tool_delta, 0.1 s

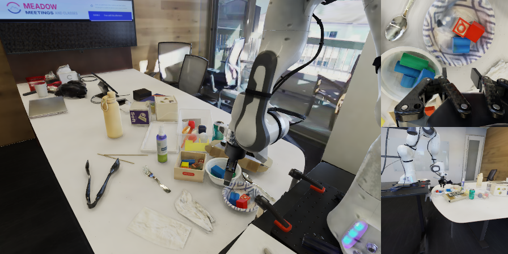R 155 554 643, -10 100 1, -33 -3 -94, 49. Camera 648, 1 46 89, 100 -2 0

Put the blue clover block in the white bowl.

R513503499501502497499
